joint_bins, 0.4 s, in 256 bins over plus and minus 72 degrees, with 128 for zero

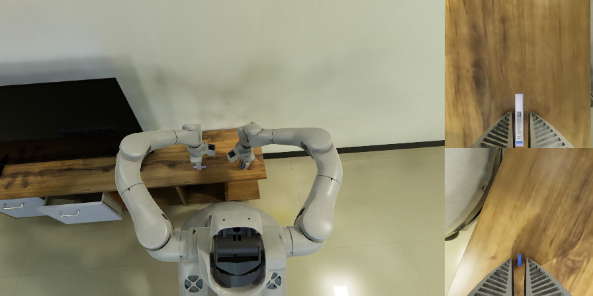R joints 47 -29 -120 -98 24 -35 56, 492 -85 16, 0 1 -100, 90 45 1, 14. L joints -52 33 125 -97 -46 48 -43, 502 156 15, 0 1 -100, -100 1 0, 19. Camera -138 27 1264, 52 0 -86, -4 -100 -2

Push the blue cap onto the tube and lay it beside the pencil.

128 128 128 127 128 127 127 19 128 128 128 128 128 127 128 31
